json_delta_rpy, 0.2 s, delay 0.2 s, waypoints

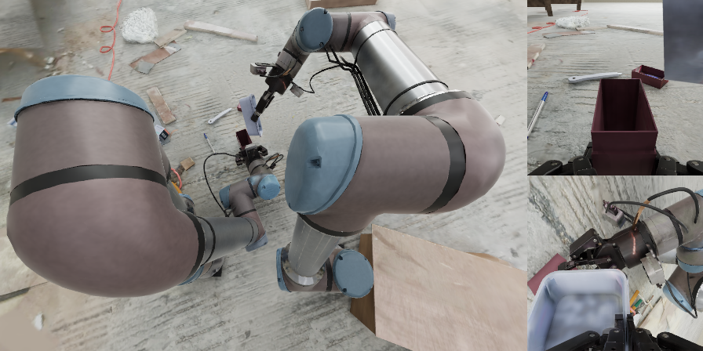R 487 58 245, -53 55 -64, -73 9 68, 5. L 460 104 60, 76 35 -54, 41 -91 0, 54. Camera 79 -3 754, 34 4 -94, 5 -100 -2

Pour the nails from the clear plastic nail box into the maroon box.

{"right": {"position": {"x": 45.8, "y": -13.7, "z": -30.5}, "rotation": {"roll": -17.1, "pitch": 10.8, "yaw": -16.0}, "grip": 0.01}, "left": {"position": {"x": -0.1, "y": -0.2, "z": -0.1}, "rotation": {"roll": -0.1, "pitch": 0.0, "yaw": -0.3}, "grip": 0.16}}
